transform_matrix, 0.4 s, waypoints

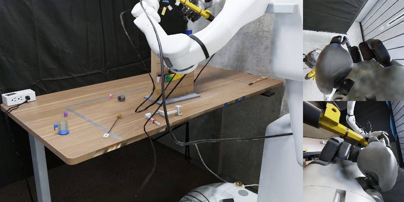R 465 -19 464, -74 65 17, -22 -47 85, 18, tips -77 -149 221, -76 -177 223, -38 -138 130, -17 -140 127, 0 -149 119. L 538 107 540, 93 -37 2, -18 -41 89, 15, tips -52 158 216, -53 183 218, -22 149 125, -2 151 121, 15 158 110. Camera -520 1135 496, 69 -64 -32, -68 -73 0
right matrix: -0.641 -0.219 -0.736 0.465 -0.589 -0.474 0.654 -0.019 -0.492 0.853 0.174 0.464; gripper: 0.018; thumb: -0.077 -0.149 0.221; index: -0.076 -0.177 0.223; middle: -0.038 -0.138 0.130; ring: -0.017 -0.140 0.127; little: 0.000 -0.149 0.119
left matrix: 0.325 -0.184 0.928 0.538 0.834 -0.406 -0.373 0.107 0.446 0.895 0.022 0.540; gripper: 0.015; thumb: -0.052 0.158 0.216; index: -0.053 0.183 0.218; middle: -0.022 0.149 0.125; ring: -0.002 0.151 0.121; little: 0.015 0.158 0.110

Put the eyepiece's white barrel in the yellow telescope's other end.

right matrix: -0.640 -0.217 -0.737 0.465 -0.591 -0.473 0.653 -0.019 -0.491 0.854 0.175 0.464; gripper: 0.000; thumb: -0.077 -0.149 0.222
left matrix: 0.325 -0.184 0.928 0.536 0.834 -0.406 -0.373 0.102 0.446 0.895 0.022 0.537; gripper: 0.000; index: -0.054 0.184 0.218
